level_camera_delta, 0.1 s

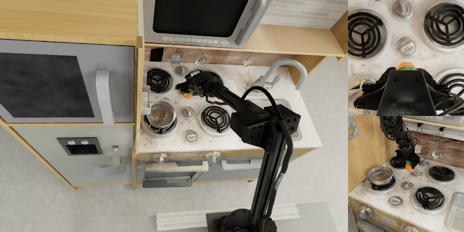R 149 611 447, 1 91 41, 100 0 -2, 33. Camera 767, 14 86 49, 99 -16 0

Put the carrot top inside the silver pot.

R469498476501494500467
